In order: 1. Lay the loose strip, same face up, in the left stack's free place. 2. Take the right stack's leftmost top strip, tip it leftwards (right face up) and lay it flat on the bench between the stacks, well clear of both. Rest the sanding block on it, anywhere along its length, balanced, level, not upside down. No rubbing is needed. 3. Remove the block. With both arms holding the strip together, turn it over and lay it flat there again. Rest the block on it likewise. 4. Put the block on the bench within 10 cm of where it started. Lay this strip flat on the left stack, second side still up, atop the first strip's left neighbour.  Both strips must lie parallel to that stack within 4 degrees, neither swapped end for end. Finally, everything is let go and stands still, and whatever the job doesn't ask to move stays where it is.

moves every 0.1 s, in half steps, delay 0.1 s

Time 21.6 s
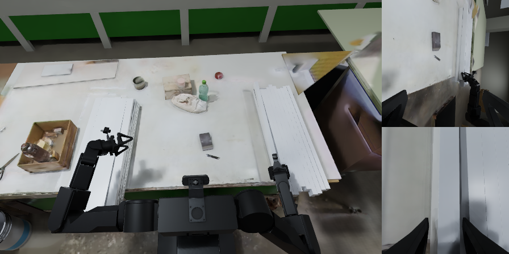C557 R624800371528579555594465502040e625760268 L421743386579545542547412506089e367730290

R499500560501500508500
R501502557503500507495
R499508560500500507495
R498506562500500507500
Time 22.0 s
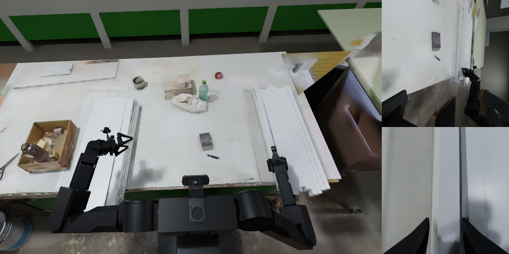C557 R624800383525579556595468503038e625763279 L421743386579545542547412506089e367730290

R498502565503500507500
R498506565501500506500
R496508568501500508500
R494508571501500508500
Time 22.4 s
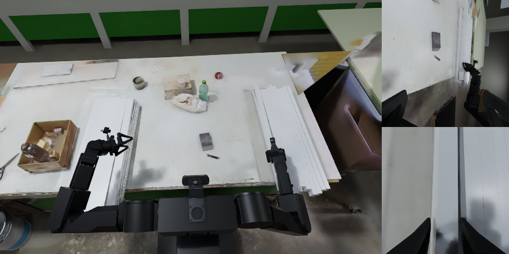C557 R624799397523579557595470503035e625765292 L421743386579545542547412506089e367730290

R493512569501500508500
R489516571501500508500
R488518541498500506500
R489514544498500506500
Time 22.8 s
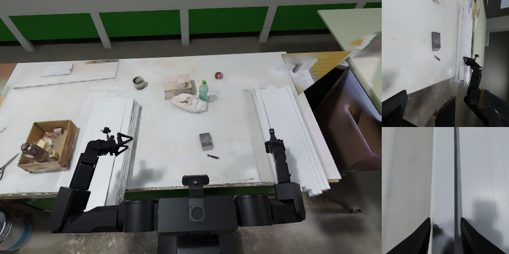C557 R625798412521578559596473503035e623766305 L421743386579545542547412506089e367730290

R491518555500500507500
R489514575501502508500
R489516544498500506500
R489516544498500506500
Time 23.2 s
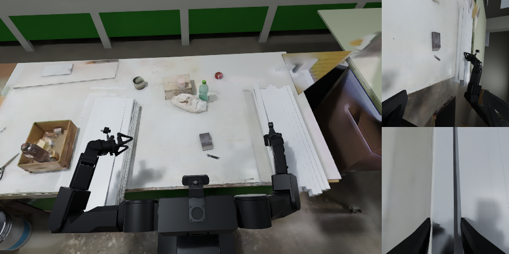C557 R625797424519577560597475502035e620766317 L421743386579545542547412506089e367730290

R490516556501500506500
R486516576501500508500
R483518544498500506500
R490518535497500505500
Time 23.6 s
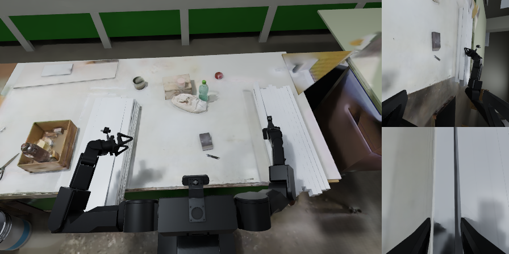C557 R624797436517577562597477502035e617764327 L421743386579545542547412506089e367730290

R488518538
R486516544498500506500
R481518533500500507500
R485518524
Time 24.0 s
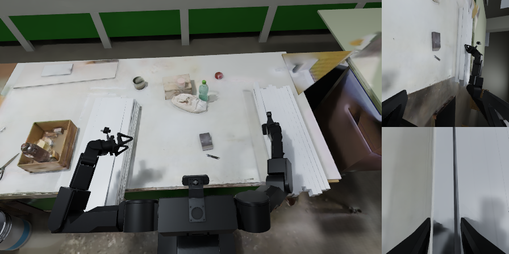C557 R625797443516577562598478502035e615761334 L421743386579545542547412506089e367730290

R486518517
R481516516
R480516515
R481516516
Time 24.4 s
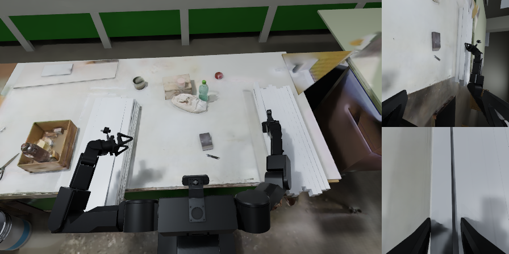C557 R625797447516576563598479501035e614759339 L421743386579545542547412506089e367730290

R481516516
R481518516499498504500
R479518512
R479516505
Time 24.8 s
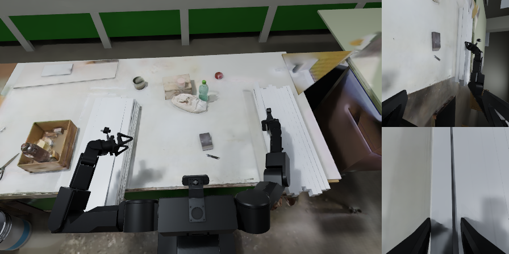C557 R625797450515576563598479501035e613758342 L421743386579545542547412506089e367730290

R480516501
R480516501
R480516501
R480518501
R480516501
R483514500
R488512499
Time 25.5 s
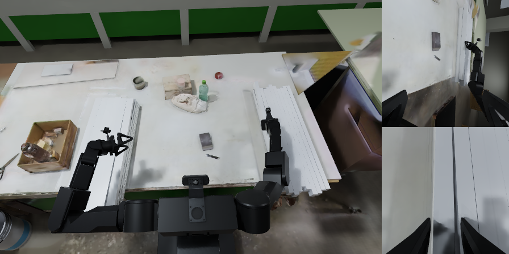C557 R624797451515576564598480501035e612758342 L421743386579545542547412506089e367730290

R492512497
R495512497
R495512497
R497506498
R498498499
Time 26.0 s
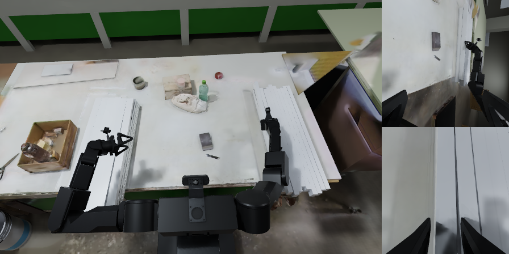C557 R624797451514576564598480502035e612758343 L421743386579545542547412506089e367730290

R498494499
R501490498
R500490497500500493500
R496492495502500484500
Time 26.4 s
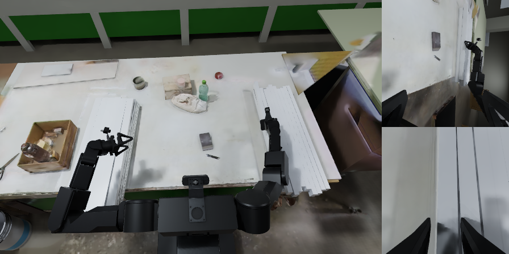C557 R623798451514577562598480502035e612758343 L421743386579545542547412506089e367730290

R495496494501498488500
R493494495
R503482502
R504480505
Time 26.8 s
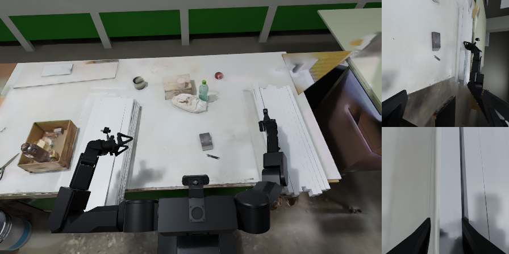C557 R622800450519577561597475502035e611759342 L421743386579545542547412506089e367730290

R502480504
R503480502
R505480503
R507486500
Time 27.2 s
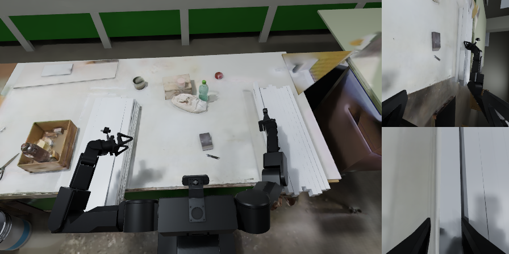C557 R622799450518577562597475503035e611759342 L421743386579545542547412506089e367730290

R506494499
R507494500
R508498499
R508498499
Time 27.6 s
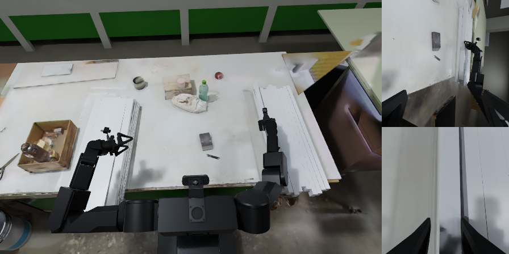C557 R621798451518576562597475503035e611759342 L421743386579545542547412506089e367730290

R507498497
hold
hold
hold
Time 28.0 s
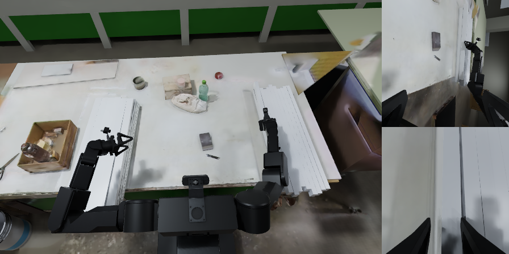C557 R622797450519576562597474503035e611759342 L421743386579545542547412506089e367730290

R503502500
R507502500
R507504500
R506508499
R503508500
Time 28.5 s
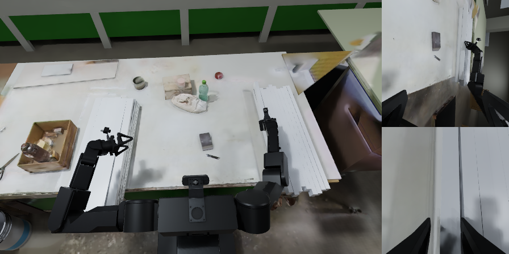C557 R622797451518576563597474503035e612759342 L421743386579545542547412506089e367730290

R503508500
R503512500
R504514498
R502516497
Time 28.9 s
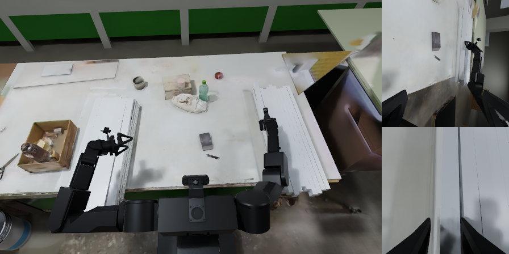C557 R622797451518575564597474503035e612759342 L421743386579545542547412506089e367730290

R500514497
R500516497
R497516498
R495518497
R493518495
R493520495
R491516499
R493512500
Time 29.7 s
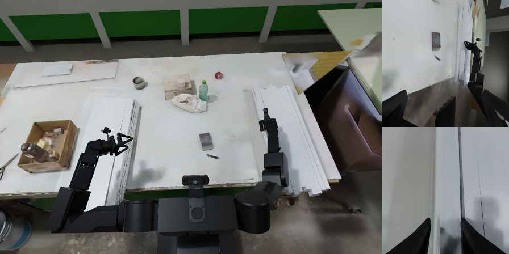C557 R623798450518575563597474503035e612759342 L421743386579545542547412506089e367730290

R493512500
R493512500
R493512500
R493512500
R493512500
R496508499
R496506499
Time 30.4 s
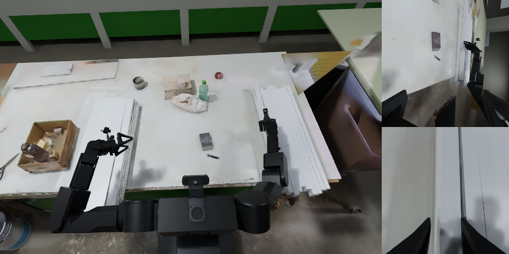C557 R622799450519575563597474502035e611759342 L421743386579545542547412506089e367730290

R497504500
R496504499
R497502500
hold
hold
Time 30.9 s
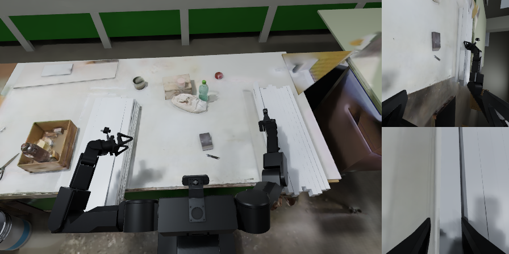C557 R622799450519576563597474502035e611759342 L421743386579545542547412506089e367730290

hold
hold
hold
R497500500501500506500
R496500499500500510500
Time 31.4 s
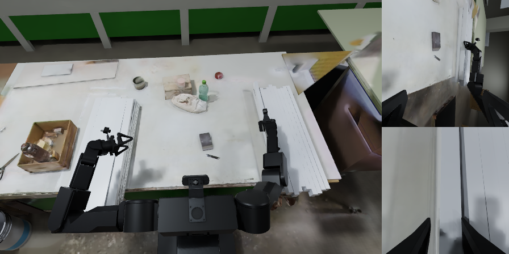C557 R622799450518576562597474503035e611759342 L421743386579545542547412506089e367730290

R497500500500502517495
R500498503501502523495
R506496502502502514467
R514486505504504505470
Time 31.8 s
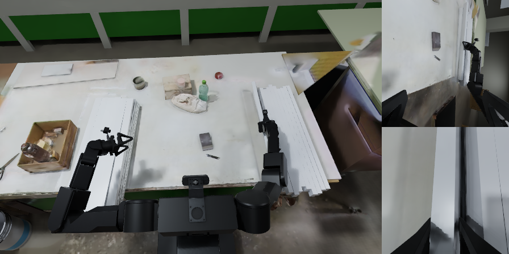C557 R620802450510578562599484504029e611760342 L421743386579545542547412506089e367730290

R510488503502502501474
R510488503502504501475
R510488503502504501475
R503468500
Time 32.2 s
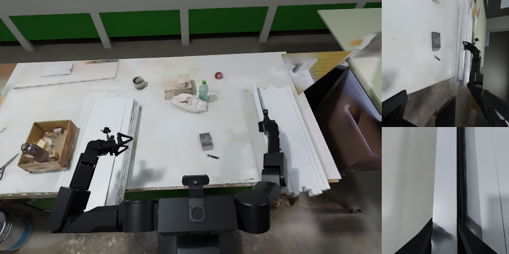C557 R620802450509578562599485504026e611760342 L421743386579545542547412506089e367730290

R498448496
R471428479510500500476
R443406467517498500477
R432414464524496497477
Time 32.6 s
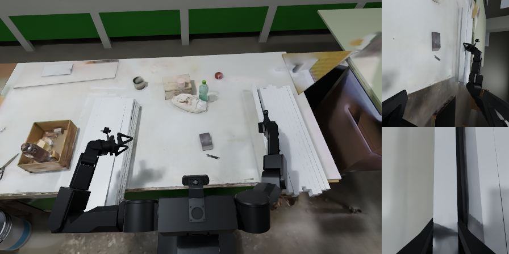C557 R618800444511582556599486501024e611763338 L421743386579545542547412506089e367730290

R433428470527496497490
R435444467524496497490
R453456479517496497490
R456458476517498497490
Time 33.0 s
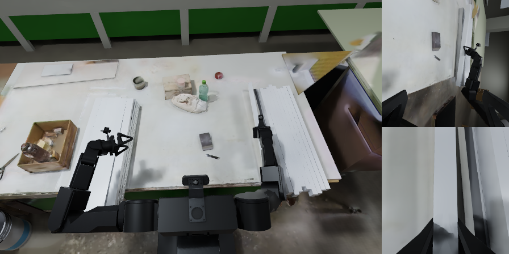C557 R608796436511577562599485500024e610771328 L421743386579545542547412506089e367730290

R456452472522502496490
R442454457521498498490
R454460472516498499490
R452456478518498498490
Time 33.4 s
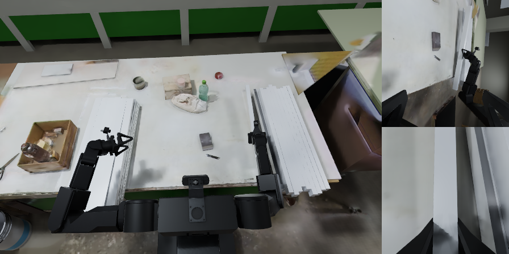C557 R600797428513575565599484498024e607777320 L421743386579545542547412506089e367730290

R450452474521500495490
R436458459521496495490
R445466474516494499490
R445464478514494498490
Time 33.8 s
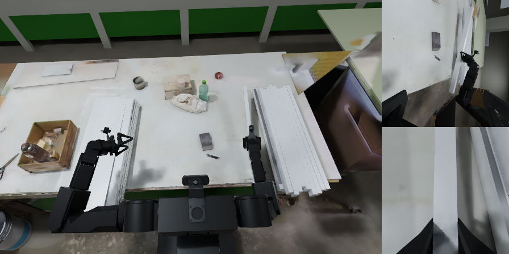C557 R590797420515571569598483496024e602782313 L421743386579545542547412506089e367730290

R442458478516496494490
R427460468518496495490
R437468478514494500490
R437468482513492499490
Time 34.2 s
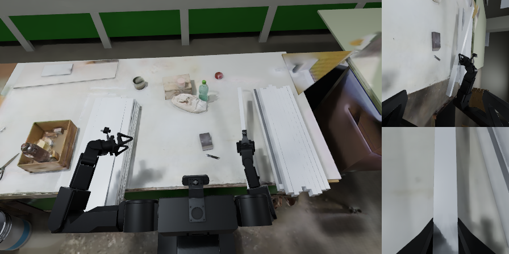C557 R583796415518567572598479496024e598786309 L421743386579545542547412506089e367730290

R438464483513494495490
R426462477515494496490
R434466483513492499490
R436470487510492500490
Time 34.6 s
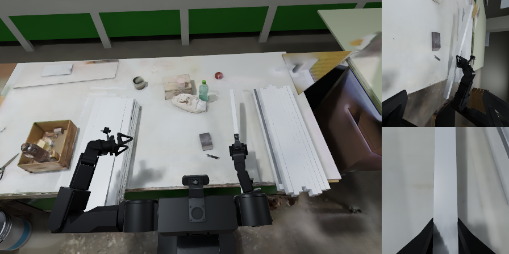C557 R569798410517566574597476499024e592789306 L421743386579545542547412506089e367730290

R438466491512494494490
R422466489513492495490
R434468490510490500490
R437472492508492499490
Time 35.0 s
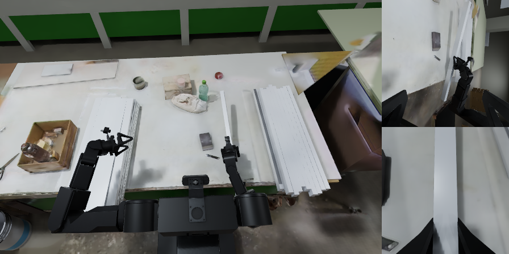C557 R557799407517564575596472503024e585792306 L421743386579545542547412506089e367730290

R441468497509494494490
R420470495510490497490
R434472500508490499490
R443474501508494499490
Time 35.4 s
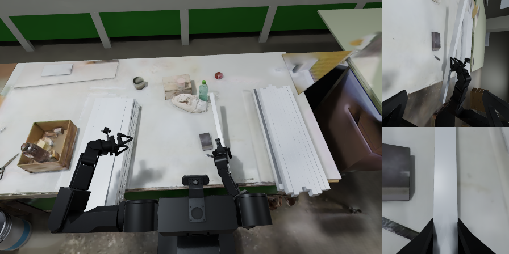C557 R545799405516564576594468508024e579794307 L421743386579545542547412506089e367730290

R446474504507496493490
R422478503506492495490
R435476505508492499490
R442476506508492499490
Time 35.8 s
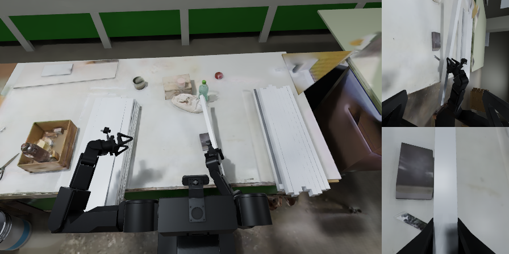C557 R536800403517563576592462511024e573795308 L421743386579545542547412506089e367730290

R445474505507494493490
R423476505506492495490
R435474505508492499490
R442476506507494497490
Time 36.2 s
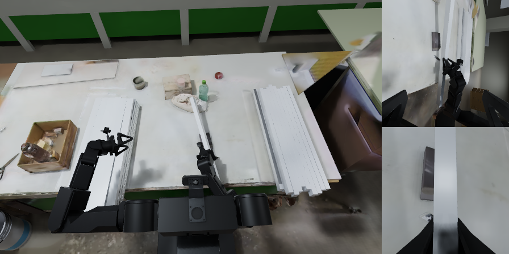C557 R522801402515563576589458516024e565796310 L421743386579545542547412506089e367730290

R444480507507494493490
R422484506506490495490
R439478506507492497490
R450488509503494495490
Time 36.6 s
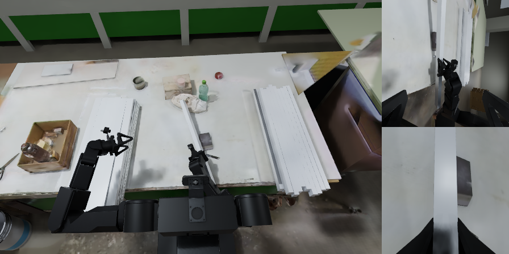C557 R511803401515563577586454521024e558796312 L421743386579545542547412506089e367730290

R450496511504494488490e481490538
R440500509501490488490e479490544
R431504508499486487490
R437512509499490487490
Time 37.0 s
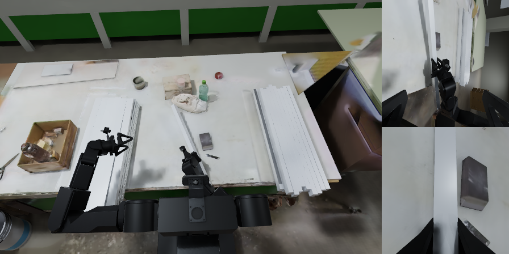C557 R502808400517564575580447528024e553795316 L421743386579545542547412506089e367730290

R450506511500492490490
R467502509501496496490
R480502511504498498490e497492525
R488502511e504492525
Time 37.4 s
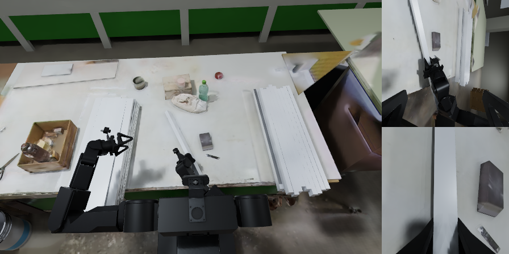C557 R494813400518566573575443533024e548794319 L421743386579545542547412506089e367730290

R492500511
R500498507
R504498505
R500502503498500506514
